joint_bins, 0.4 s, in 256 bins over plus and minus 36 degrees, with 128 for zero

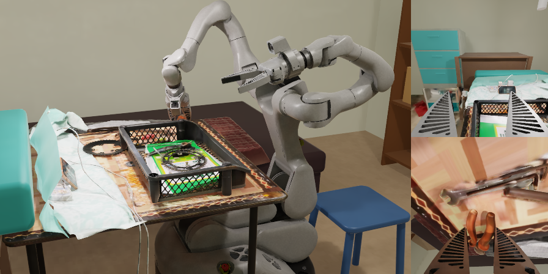R joints 96 -19 -163 -131 73 -60 60, 265 -380 32, -27 -46 -85, 92 -38 -9, 58. L joints 166 -8 -168 -151 -163 36 -15, 303 290 361, 97 1 -25, 1 -100 -1, 119. Camera 879 1625 720, -32 -88 -34, -94 34 0

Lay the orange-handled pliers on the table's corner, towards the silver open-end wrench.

124 125 128 127 131 126 122 156 128 128 128 128 128 128 128 253
